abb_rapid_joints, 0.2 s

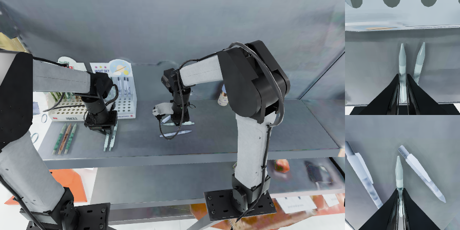R joints 25 115 74 -48 -1 -64, 323 -98 7, 0 1 -100, 100 -1 0, 9. L joints -13 104 61 -47 0 -11, 295 185 16, -1 0 -100, -3 -100 0, 15. Camera -84 -1 565, 62 -11 -77, -11 -99 5
T_ROB_R: MoveAbsJ [24.9,115.0,73.8,-48.4,-0.6,-64.3], vmax, fine, tool0;
T_ROB_R: g_MoveTo 9.2;
T_ROB_L: MoveAbsJ [-12.7,104.0,60.9,-47.2,0.0,-10.9], vmax, fine, tool0;
T_ROB_L: g_MoveTo 15.2;

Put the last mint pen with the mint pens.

T_ROB_R: MoveAbsJ [24.7,111.9,73.9,-48.7,-0.9,-64.5], vmax, fine, tool0;
T_ROB_R: g_MoveTo 0.0;
T_ROB_L: MoveAbsJ [-12.8,100.9,61.0,-47.9,-0.2,-10.9], vmax, fine, tool0;
T_ROB_L: g_MoveTo 14.1;
